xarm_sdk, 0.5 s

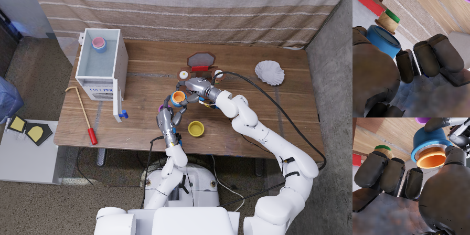R 543 26 261, -8 49 -87, -98 -17 -1, 55, tips -55 -132 234, -56 -200 235, -22 -142 136, 2 -144 130, 17 -149 127. L 540 34 211, 79 -55 -27, 56 83 -1, 59, tips -78 136 216, -80 209 217, -40 149 120, -16 154 117, 1 158 112. Camera 50 49 1221, 38 0 -93, 2 -100 1
right.set_servo_cartesian([542.7, 25.7, 261.0, -179.6, 29.8, -79.8])
right.set_gripper_position(496)
right.move_thumb(-54.7, -132.4, 234.1)
right.move_index(-56.1, -199.8, 235.0)
right.move_middle(-21.9, -142.0, 135.9)
right.move_ring(1.7, -144.1, 130.4)
right.move_little(17.2, -148.7, 126.6)
left.set_servo_cartesian([540.2, 34.3, 211.2, -177.6, 74.3, 147.9])
left.set_gripper_position(531)
left.move_thumb(-78.3, 135.9, 216.0)
left.move_index(-80.1, 208.7, 216.9)
left.move_middle(-39.8, 149.5, 119.6)
left.move_ring(-15.6, 153.9, 116.8)
left.move_little(1.0, 157.6, 112.0)

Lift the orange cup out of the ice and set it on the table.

right.set_servo_cartesian([542.0, 25.2, 277.5, -180.1, 29.9, -80.0])
right.set_gripper_position(330)
right.move_middle(-21.9, -142.0, 136.0)
right.move_little(17.3, -148.7, 126.6)
left.set_servo_cartesian([540.0, 34.0, 212.0, -177.5, 74.3, 148.1])
left.set_gripper_position(387)
